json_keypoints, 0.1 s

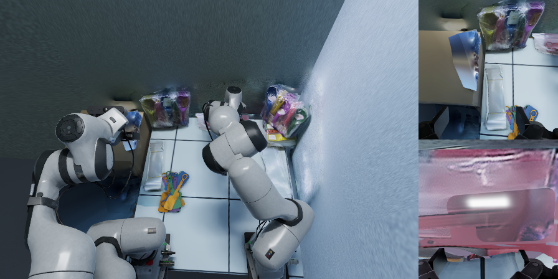R 642 -139 2, -1 1 -100, -6 -100 -1, 90. L 350 314 404, 49 1 -87, -1 -100 -2, 90. Camera -130 -21 1143, 53 0 -85, -1 -100 -1
{"right": {"points": [642.9, -139.7, 121.7, 645.2, -84.0, 2.1, 638.6, -193.4, 1.3]}, "left": {"points": [291.1, 312.6, 508.7, 349.4, 259.3, 403.0, 350.0, 368.8, 404.9]}}

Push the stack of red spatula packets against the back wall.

{"right": {"points": [644.6, -140.9, 133.4, 647.9, -87.1, 13.0, 640.3, -196.4, 13.8]}, "left": {"points": [291.1, 312.5, 508.7, 349.4, 259.2, 403.1, 350.0, 368.8, 405.0]}}
